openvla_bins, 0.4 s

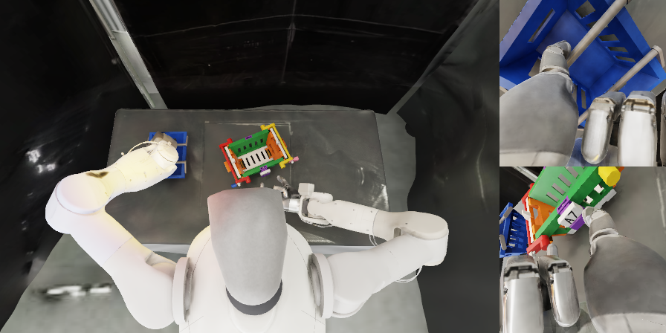R 84 56 1138, -40 -79 46, 91 -38 14, 57, tips -55 -61 201, -52 -130 201, -25 -77 96, -5 -80 91, 13 -87 82. L -349 -47 1181, -49 30 82, -3 -94 33, 81, tips -57 52 198, -59 149 197, -25 77 98, -4 79 93, 14 85 83. Camera 1210, 0 -32 -95

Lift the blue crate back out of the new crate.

128 128 128 128 128 128 158 128 128 128 128 128 128 128 128 128 128 128 128 128 128 128 128 128 128 127 128 128 120 128 128 128 128 128 128 128 128 128 128 128 128 128 128 128
